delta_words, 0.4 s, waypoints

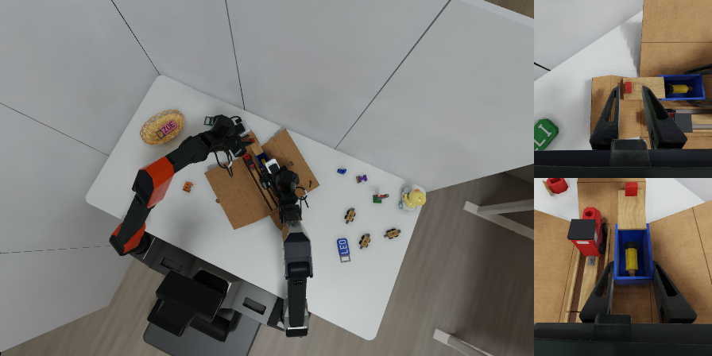R -2 1075 275, -42 49 76, 87 0 49, 40. L -69 1019 360, 62 71 33, 47 -1 -88, 25. Camera 1103, 0 98 20, 100 0 0

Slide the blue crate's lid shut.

R right 0 tipaway 0 close 11 L down 8 near 2 close 1
